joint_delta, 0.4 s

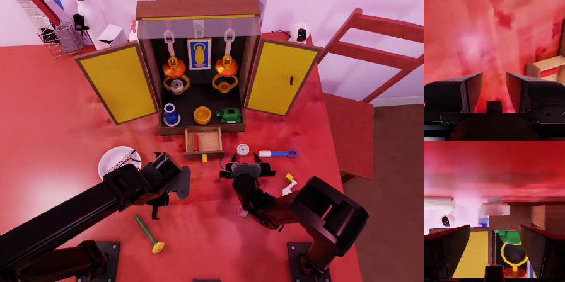R joints 45 104 22 54 42 19, 325 -130 43, 94 2 -35, -2 100 -1, 62. L joints -49 77 57 -53 -11 46, 209 119 113, 32 -9 -94, 94 -4 33, 31. Camera -5 -4 861, 43 -2 -90, 0 -100 2

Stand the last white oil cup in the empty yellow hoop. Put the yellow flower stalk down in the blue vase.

R503493498499504501501 L476412378417619776499
